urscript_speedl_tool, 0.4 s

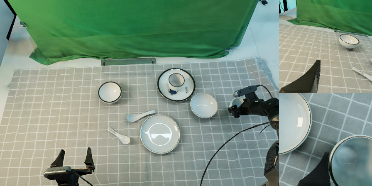R 423 909 370, -15 90 41, 93 -1 37, 71. L -258 820 154, -1 24 97, 99 -13 4, 99. Camera 971, -2 90 44, 100 2 0

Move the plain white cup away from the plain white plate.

speedl(in_tool([0.001, 0.000, 0.002, 0.00, 0.00, 0.00]), a=5) # right
rq_move(177) # right
speedl(in_tool([0.000, 0.000, 0.000, 0.00, 0.00, 0.00]), a=5) # left
rq_move(0) # left
